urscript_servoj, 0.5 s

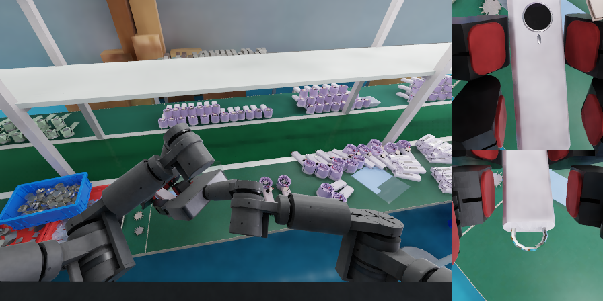R joints 149 -109 6 67 32 -51 -141, 571 233 197, 40 62 -67, 81 -58 -5, 75. L joints -127 -115 142 -74 14 125 -100, 595 285 186, 27 39 -88, 78 -63 -3, 13. Torso joints 592. Base. Camera 132 1 847, 74 1 -68, 0 -100 0
servoj([2.6088, -1.8987, 0.1070, 1.1705, 0.5621, -0.8831, -2.4679]) # right
rq_move(74) # right
servoj([-2.2253, -2.0133, 2.4708, -1.2988, 0.2386, 2.1799, -1.7395]) # left
rq_move(225) # left
set_torso([0.592])
set_base([0.000, 0.000, 0.0000])

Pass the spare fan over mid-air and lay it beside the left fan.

servoj([2.6085, -1.9133, 0.0992, 1.1340, 0.5692, -0.8614, -2.4771]) # right
rq_move(120) # right
servoj([-2.2253, -2.0115, 2.4710, -1.2974, 0.2389, 2.1799, -1.7386]) # left
rq_move(247) # left
set_base([0.000, 0.000, -0.0006])
